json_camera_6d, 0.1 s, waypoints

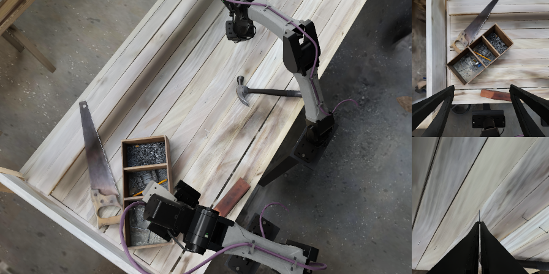R 120 -385 1242, -7 19 98, 100 -4 8, 2. L -101 183 837, -39 -2 92, 55 -80 22, 90. Camera 1169, 0 -27 -96
{"right": {"position": [0.120, -0.385, 1.242], "rotation": [-0.054, -0.981, 0.188, 0.996, -0.040, 0.078], "gripper": 0.002}, "left": {"position": [-0.101, 0.183, 0.837], "rotation": [-0.734, -0.595, -0.327, 0.553, -0.803, 0.220], "gripper": 0.090}}

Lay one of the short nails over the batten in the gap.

{"right": {"position": [0.153, -0.401, 1.275], "rotation": [0.260, -0.937, 0.231, 0.965, 0.258, -0.041], "gripper": 0.000}, "left": {"position": [-0.101, 0.183, 0.837], "rotation": [-0.734, -0.595, -0.327, 0.553, -0.803, 0.220], "gripper": 0.090}}
